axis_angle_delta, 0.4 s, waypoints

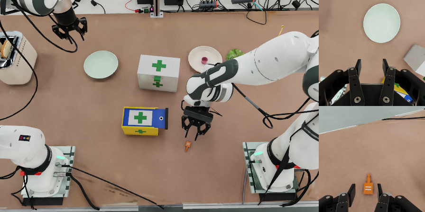R 94 -150 65, -63 24 -74, 37 93 -2, 44. L 468 355 329, 0 0 -100, 33 -94 0, 49. Camera -231 7 1070, 44 -1 -90, -3 -100 0

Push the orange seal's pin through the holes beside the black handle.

right position: -0.8 0.3 -0.6; rotation: 0.62 0.78 0.00 3.7; gripper: 4.4
left position: 0.0 0.0 0.0; rotation: 0.25 0.95 0.17 0.1; gripper: 5.0
